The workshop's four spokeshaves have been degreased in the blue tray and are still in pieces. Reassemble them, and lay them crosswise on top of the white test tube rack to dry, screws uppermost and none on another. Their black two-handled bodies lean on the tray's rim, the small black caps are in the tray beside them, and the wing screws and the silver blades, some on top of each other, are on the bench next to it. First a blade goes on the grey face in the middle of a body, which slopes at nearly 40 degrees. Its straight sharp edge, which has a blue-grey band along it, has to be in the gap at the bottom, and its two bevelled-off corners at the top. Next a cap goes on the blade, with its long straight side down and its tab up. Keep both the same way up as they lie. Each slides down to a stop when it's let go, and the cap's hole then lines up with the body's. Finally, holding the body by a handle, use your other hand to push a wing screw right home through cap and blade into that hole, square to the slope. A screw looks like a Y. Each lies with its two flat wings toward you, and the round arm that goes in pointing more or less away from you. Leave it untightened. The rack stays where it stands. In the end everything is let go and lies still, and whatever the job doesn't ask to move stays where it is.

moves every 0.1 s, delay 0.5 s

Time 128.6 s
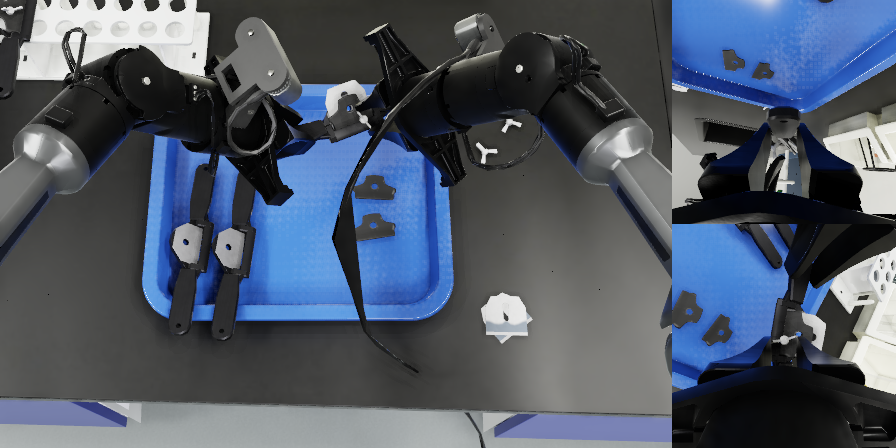C569 R508680349444579524452445568022 L491683345566571524458509590023

R495479498500501507500 L501499499
R494479497501501506500 L501499498
R495480498501500505500
R496483498502500504500
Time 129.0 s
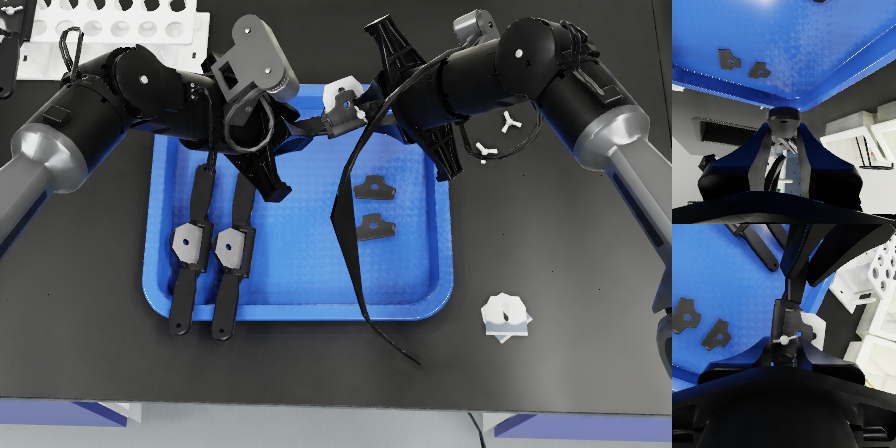C569 R508680350443579522455447572022 L491682346566571525457508590023

R497486499502500503500 L501502499
R499490500 L500504499
R500493500 L499505500
R500496500 L498505500
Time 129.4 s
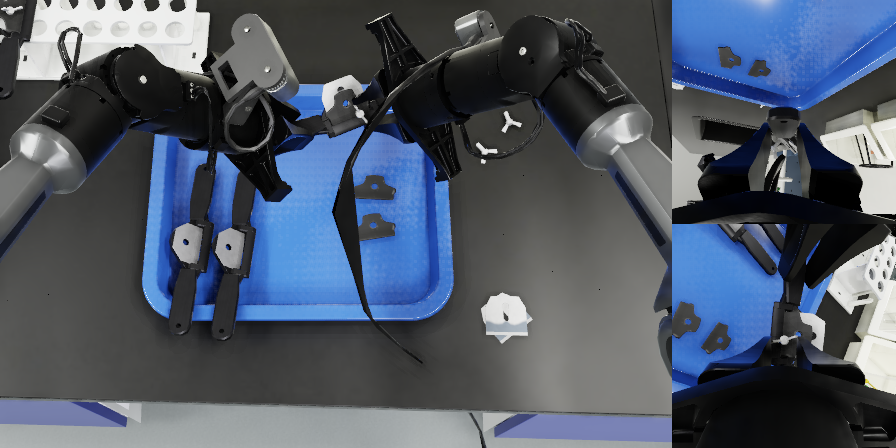C569 R507679350441578521456447573022 L491682346567570526457508590023

R500498500 L498505500
L498504500
L498504500
L499504500
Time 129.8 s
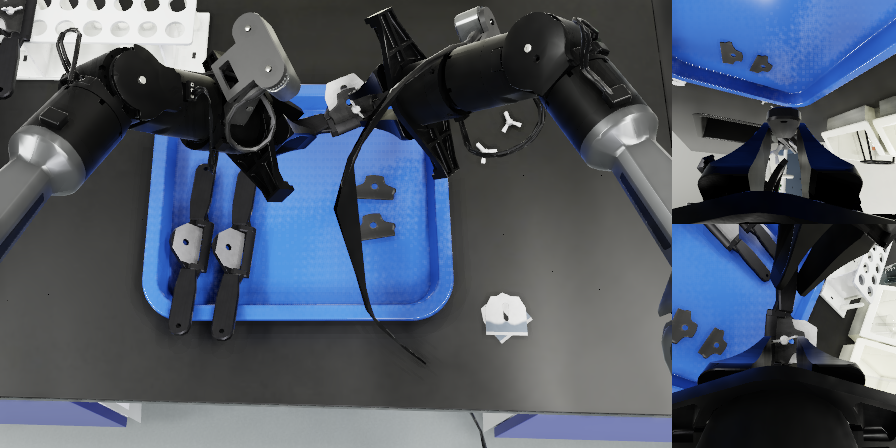C569 R506676350439576522458446573022 L492681346567569526458508590023

L499504500
L499503500
hold
hold
hold
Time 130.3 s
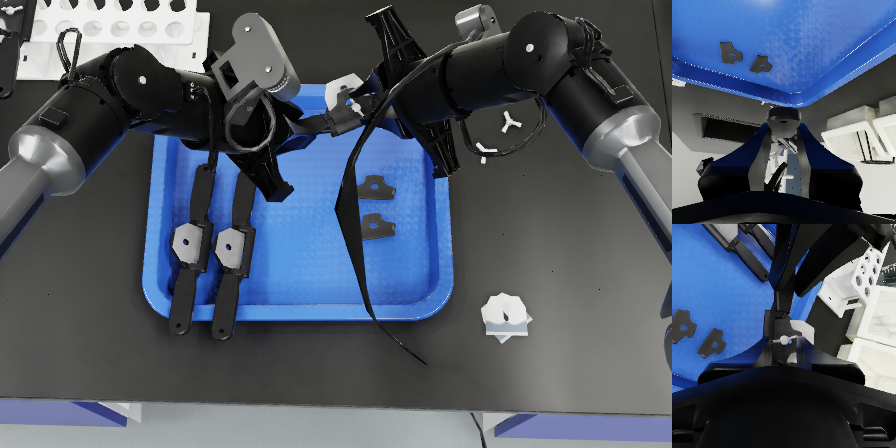C569 R506675350438576522458445572022 L492681346567569526458508590023

hold
R499502502
R498505502
R497507503
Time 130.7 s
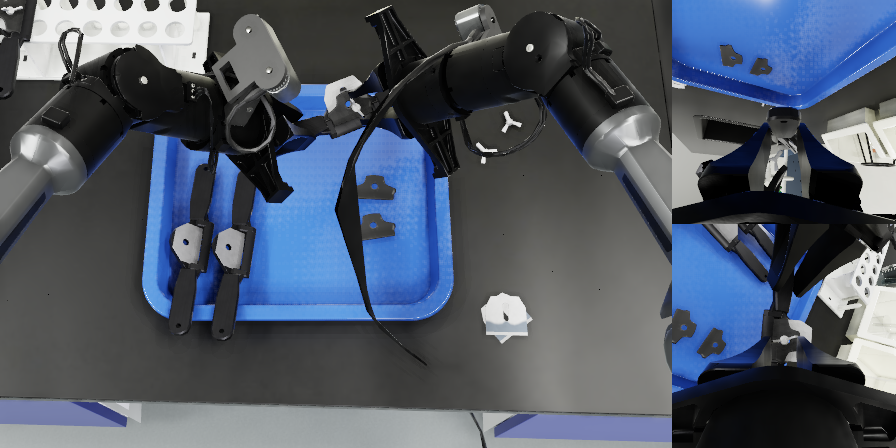C569 R506675350438576522458445572022 L492681346567570525458508590023

R497509504
R497511505
R497511504
R498510503
R498508502
R498507502
R498507502
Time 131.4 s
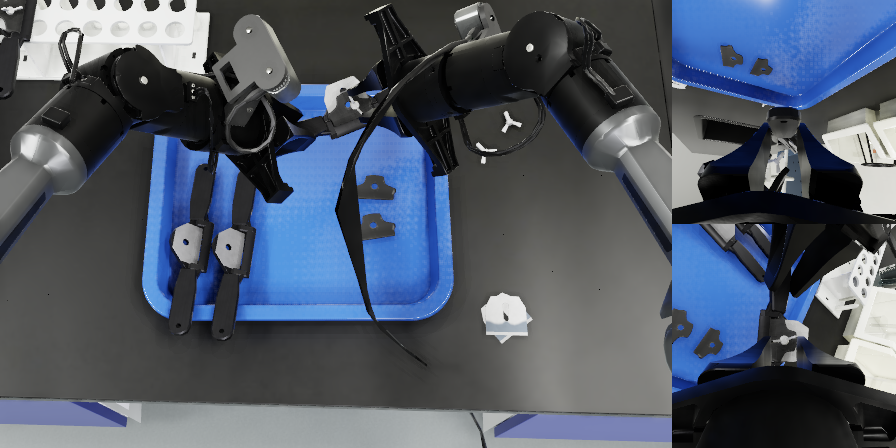C569 R506675350438575523458444571022 L492681346567570525458508590023

R498508501
R499506501
R499504501
R500502500
hold
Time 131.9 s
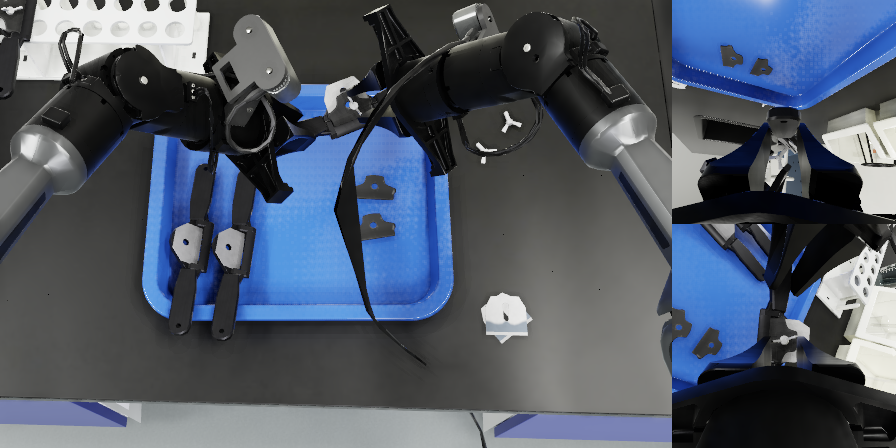C569 R506676351438575523458444572022 L492681346567570525458508590023

hold
hold
R501501500
R502501500
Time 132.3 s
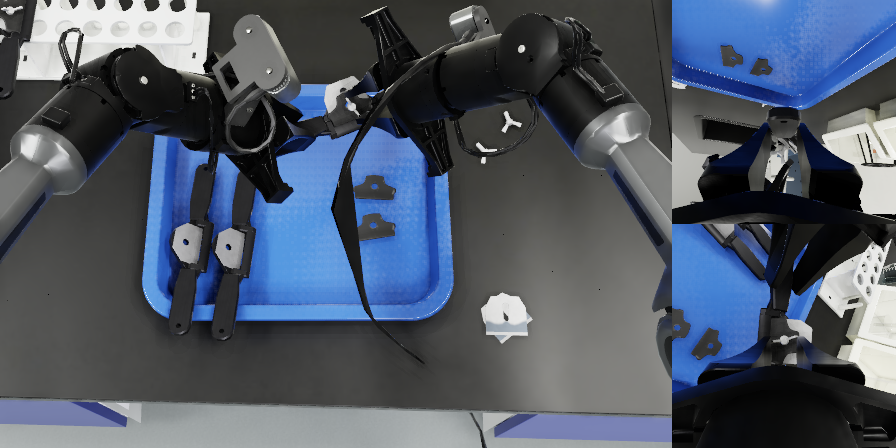C569 R505677351438575522458444572022 L492681346567570525458508590023

R502501501
R502502501
R501502502
R501503502
R501503502
R501502502
R502502502
R502501502
